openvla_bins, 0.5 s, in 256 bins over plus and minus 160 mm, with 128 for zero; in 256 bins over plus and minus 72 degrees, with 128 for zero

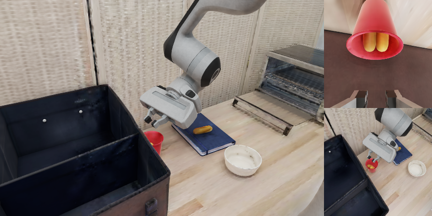R -30 41 752, -67 66 -33, 68 37 -63, 21. Camera 556, 2 -87 -50

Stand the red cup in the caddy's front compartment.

131 123 128 140 118 124 70
